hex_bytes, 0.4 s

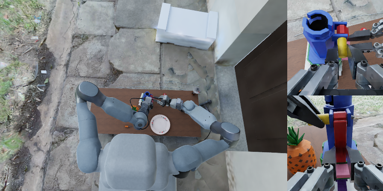R 65 1212 375, -92 25 32, 33 0 94, 15. L 46 1167 352, 24 71 67, 95 -3 -32, 13. Camera 1529, 0 95 31, 100 0 0

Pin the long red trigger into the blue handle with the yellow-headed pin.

7F98067E68008197FDB497F480D7F080281080DB82
